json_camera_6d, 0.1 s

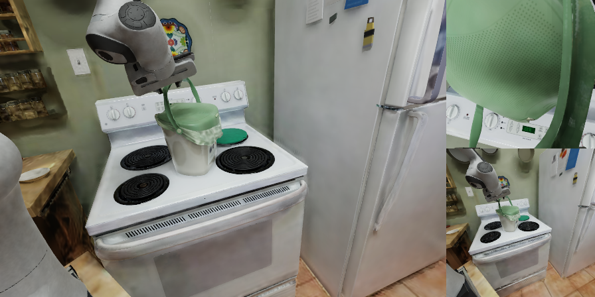R -179 -202 718, -1 24 97, -91 40 -11, 49. Camera 438, -9 -90 -43
{"arm": {"position": [-0.179, -0.202, 0.718], "rotation": [0.413, 0.884, -0.218, -0.911, 0.398, -0.111], "gripper": 0.049}}

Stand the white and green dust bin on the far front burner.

{"arm": {"position": [-0.152, -0.235, 0.738], "rotation": [0.309, 0.903, -0.299, -0.950, 0.308, -0.050], "gripper": 0.051}}
